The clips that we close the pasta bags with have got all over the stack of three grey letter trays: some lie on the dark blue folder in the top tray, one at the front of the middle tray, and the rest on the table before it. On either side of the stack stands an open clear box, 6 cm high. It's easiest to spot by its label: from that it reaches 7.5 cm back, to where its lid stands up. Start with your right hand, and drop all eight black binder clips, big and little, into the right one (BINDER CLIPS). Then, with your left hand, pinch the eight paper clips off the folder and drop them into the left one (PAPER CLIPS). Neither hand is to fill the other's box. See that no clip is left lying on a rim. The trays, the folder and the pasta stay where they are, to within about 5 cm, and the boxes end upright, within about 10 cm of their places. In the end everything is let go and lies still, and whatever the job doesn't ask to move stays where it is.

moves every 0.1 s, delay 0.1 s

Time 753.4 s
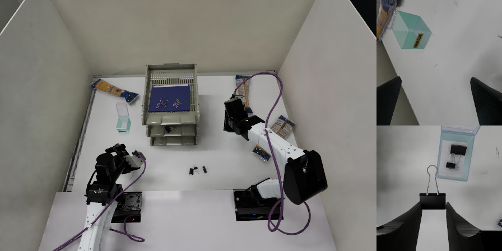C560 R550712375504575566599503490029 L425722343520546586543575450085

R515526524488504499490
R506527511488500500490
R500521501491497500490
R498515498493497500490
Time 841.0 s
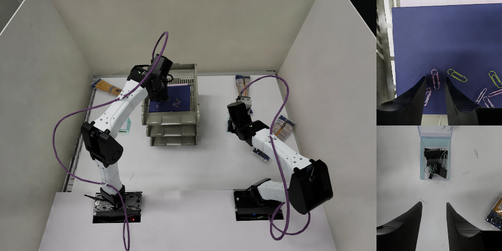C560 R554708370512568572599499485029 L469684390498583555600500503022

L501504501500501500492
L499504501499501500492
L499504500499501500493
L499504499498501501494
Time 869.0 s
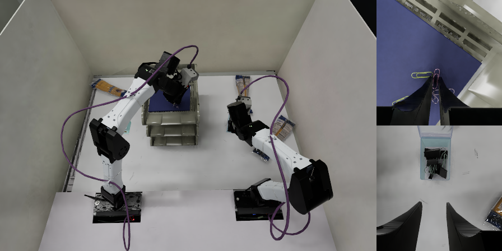C560 R554708370512568572599499485029 L491683385546582532556501417007

L500505500498500501495
L500499500499500501506
L499493500
L498494499
L497494497
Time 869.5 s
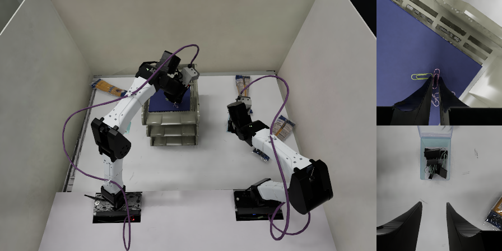C560 R554708370512568572599499485029 L492683386547583532556500417007

L496494496
L496494496
L496494496
L496494496
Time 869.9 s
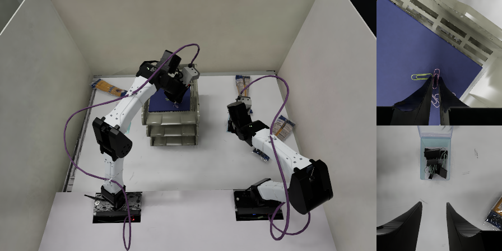C560 R554708370512568572599499485029 L492683386546583531556500417007

L496494496
L497494498
L498495499
L499495500
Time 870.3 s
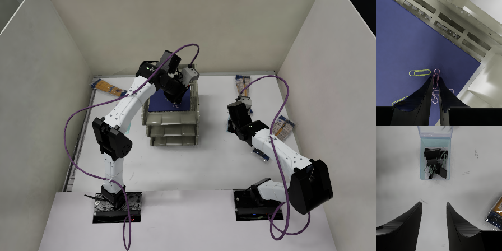C560 R554708370512568572599499485029 L491683385546584530556499417007

L499495501
L499495501
L499495501
L499495501
L500495501
L500495501
L500495501
L500495501
L500496501
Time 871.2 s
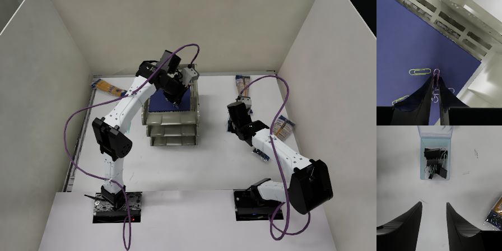C560 R554708370512568572599499485029 L490683385545584530556499417007

L501496501
L501497501
hold
hold
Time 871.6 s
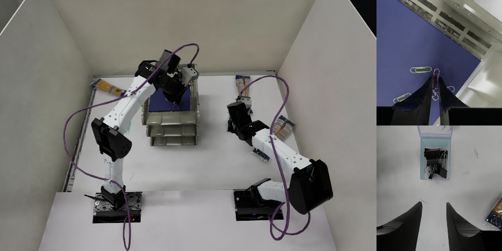C560 R554708370512568572599499485029 L490682385545584531556500417007

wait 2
L501495501
L501491501502500498500
L501484501504500497500
L500483499504500497500
L500475501506500496500
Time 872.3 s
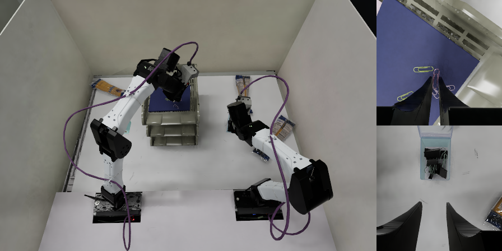C560 R554708370512568572599499485029 L490679386547582533556502417007

L500468503509500494500
L488453507514499492500
L476441510518497491500
L451443514519492493500
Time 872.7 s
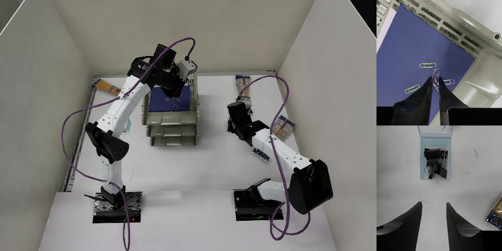C560 R554708370512568572599499485029 L489667386552574542557507418007

L431451518518488495500
L417479517512485500500
L414506514506485503500
L420535510498486506500
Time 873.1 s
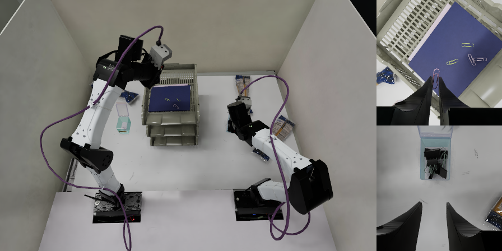C560 R554708370512568572599499485029 L468653389547563562568518429007

L424550509494487507500
L431560505491489507500
L436565502490491506500
L442569497488492505500
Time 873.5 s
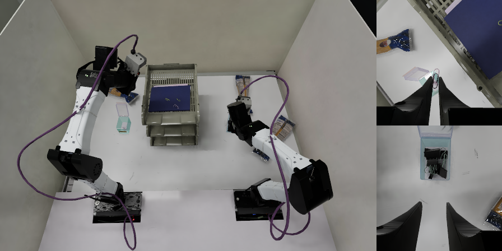C560 R554708370512568572599499485029 L442666389530570564578521441007

L446572494487493504500
L452577493485494502500
L457581491483495501500
L466583493481497499500
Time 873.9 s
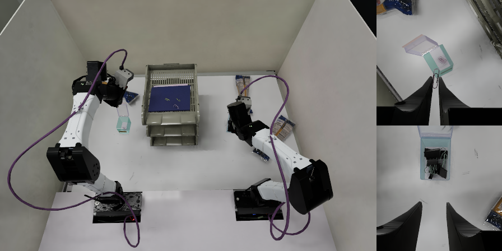C560 R554708370512568572599499485029 L423687386519581556583518447007

L473588496479499498500
L484582499479501497500
L491572499482502496500
L497552499487502496500
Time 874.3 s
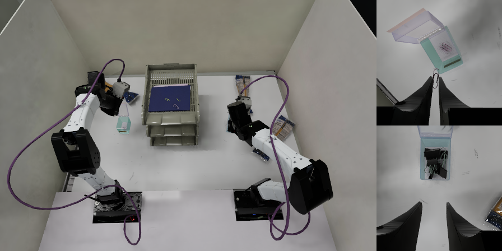C560 R554708370512568572599499485029 L414710386516590540584508447007

L500539498490502496500
L501532496491501496500
L502529495491501495500
L502524494492500495500
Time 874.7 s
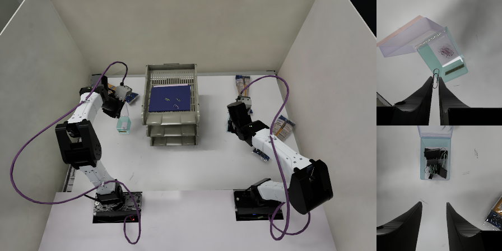C560 R554708370512568572599499485029 L414716387517592536583506445007

L502520494493500496500
L501516494494500496500
L501516494495500496500
L501516494495500496500
L501516494495499496500
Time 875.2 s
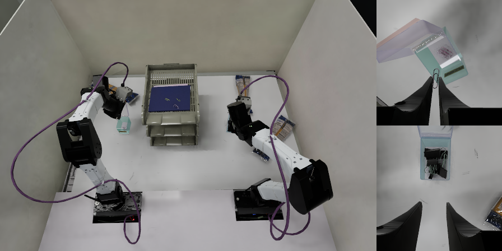C560 R554708370512568572599499485029 L414717387518592535583505445007

L501515493494499496500
L502512494495500497500
L502508494497500498500
L502503495
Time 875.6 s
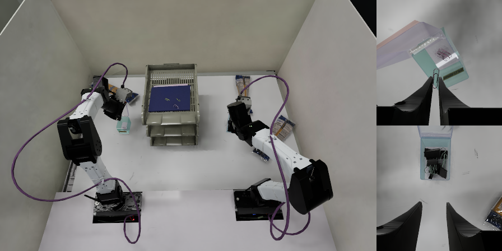C560 R554708370512568572599499485029 L414721387520593532583501445007

L501501495
L500499498
L500498499
L500498499
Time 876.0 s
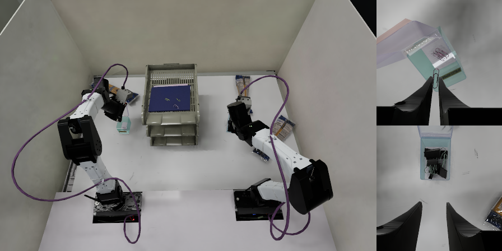C560 R554708370512568572599499485029 L414722385521593531583499445007

L500498499
L500498499
L500498499
L500497499
L500497500
L500497500
L500497500
L500497500500500501516
L500497500500500501516
L500497501500500501512
L499498501
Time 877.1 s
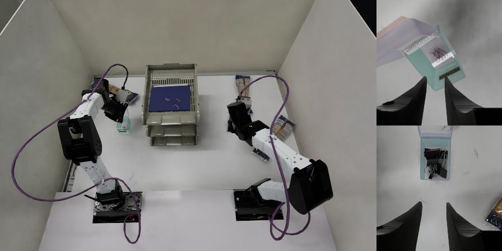C560 R554708370512568572599499485029 L414722385521593530583499445022

L499498502
L499498502
L499489498503498501500
L498480494504496502500
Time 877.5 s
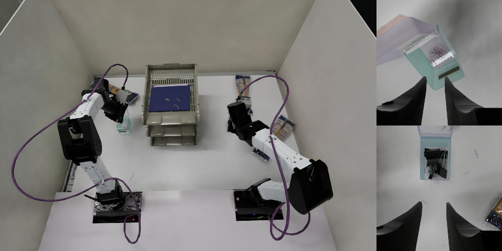C560 R554708370512568572599499485029 L414722385521593530583499445022

L502457489509492502500
L508442484511489503500
L519432487512487501500
L529428493513486500500
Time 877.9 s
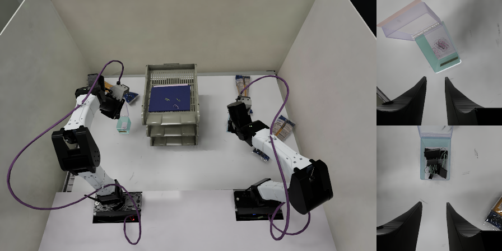C560 R554708370512568572599499485029 L415706383517589543586508450022

L540431503512487497500
L544433510512486495500
L549437512510486493500
L553441512509486491500
